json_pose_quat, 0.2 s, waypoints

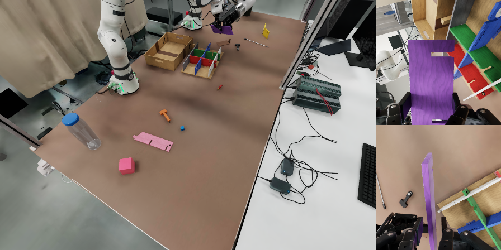R 439 97 267, 17 35 -92, -39 -84 -39, 32. L 399 135 235, -39 -83 -39, 47 19 -86, 64. Camera 852 -1152 858, -30 50 -81, 88 48 -2
{"right": {"position": [0.439, 0.097, 0.267], "rotation": [0.194, -0.957, 0.211, -0.048], "gripper": 0.032}, "left": {"position": [0.399, 0.135, 0.235], "rotation": [0.024, -0.323, -0.770, 0.550], "gripper": 0.064}}

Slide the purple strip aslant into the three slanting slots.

{"right": {"position": [0.434, 0.097, 0.268], "rotation": [0.193, -0.957, 0.211, -0.047]}, "left": {"position": [0.400, 0.135, 0.234], "rotation": [0.023, -0.323, -0.770, 0.550], "gripper": 0.024}}
